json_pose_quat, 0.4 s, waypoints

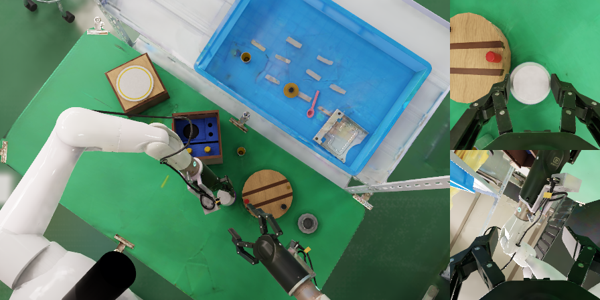R 364 -162 334, 20 92 -34, -87 1 -49, 87. L 393 -90 62, 0 -50 -87, -81 51 -30, 56. Camera 329 -141 1539, 13 10 -99, 60 -80 0
{"right": {"position": [0.364, -0.162, 0.334], "rotation": [0.527, -0.666, 0.476, 0.228], "gripper": 0.087}, "left": {"position": [0.393, -0.090, 0.062], "rotation": [0.117, 0.436, -0.862, 0.231], "gripper": 0.056}}

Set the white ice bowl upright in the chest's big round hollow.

{"right": {"gripper": 0.088}, "left": {"position": [0.388, -0.081, 0.089], "rotation": [0.077, 0.217, -0.935, 0.271], "gripper": 0.040}}
